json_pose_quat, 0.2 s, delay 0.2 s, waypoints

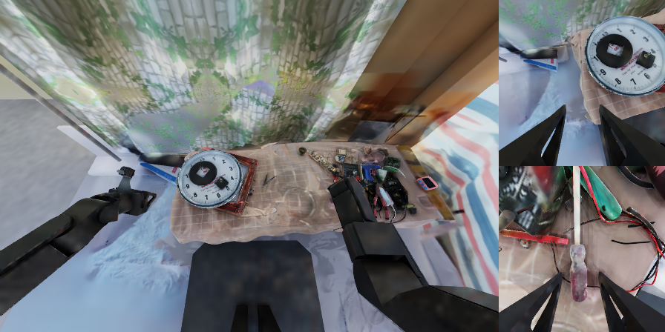R 452 -383 19, 9 -24 -97, -92 -39 1, 54. L 411 376 170, 55 -11 -83, -19 -98 1, 51. Base. Camera 217 24 700, 51 -1 -86, 0 -100 1
{"right": {"position": [0.452, -0.383, 0.019], "rotation": [0.076, 0.826, -0.548, 0.107], "gripper": 0.054}, "left": {"position": [0.411, 0.376, 0.170], "rotation": [0.030, 0.952, -0.088, 0.292], "gripper": 0.051}, "base": [0.000, 0.000, 0.000]}

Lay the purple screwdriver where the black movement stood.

{"right": {"rotation": [0.079, 0.828, -0.545, 0.105], "gripper": 0.014}, "left": {"position": [0.410, 0.376, 0.169], "rotation": [0.028, 0.952, -0.090, 0.290], "gripper": 0.052}}
